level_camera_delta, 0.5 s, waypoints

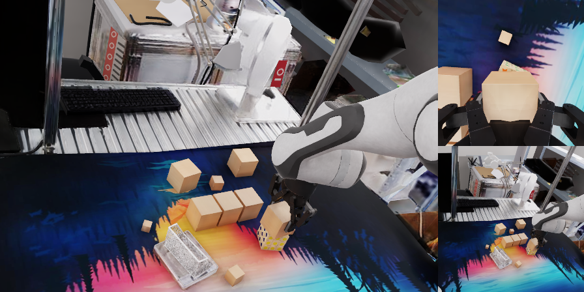R 376 722 788, 0 100 0, 56 0 -83, 57. Camera 822, 17 57 80, 96 -29 0

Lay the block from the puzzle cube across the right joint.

R453466536500504500460
